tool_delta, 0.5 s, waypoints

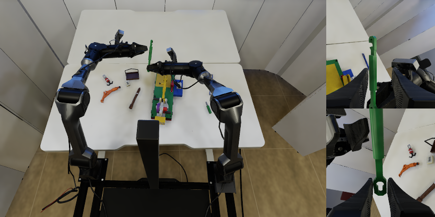R -46 706 633, -94 24 23, 31 87 38, 19. L -81 644 693, 89 26 37, 42 -78 -46, 33. Camera 968, 2 87 50, 100 -2 0

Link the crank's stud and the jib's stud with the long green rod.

R517488494502506496487 L502500500500501501499
